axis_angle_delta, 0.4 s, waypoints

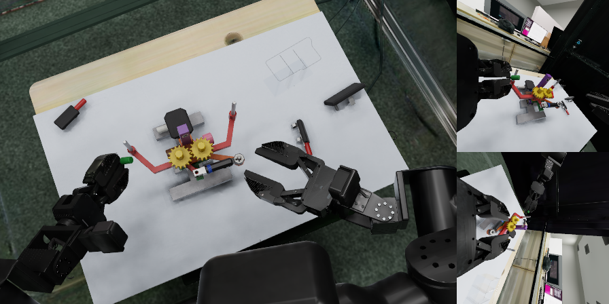R 307 -98 222, 75 60 -28, 64 -77 4, 38. L 425 153 169, 64 -62 -45, -67 -15 -73, 5. Camera 131 40 1046, 25 -12 -96, -39 -92 1

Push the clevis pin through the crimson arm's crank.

right position: 1.9 0.5 4.0; rotation: -0.82 -0.46 0.34 21.8; gripper: 3.8
left position: 1.3 -9.9 8.1; rotation: -0.42 0.57 0.70 14.5; gripper: 0.0
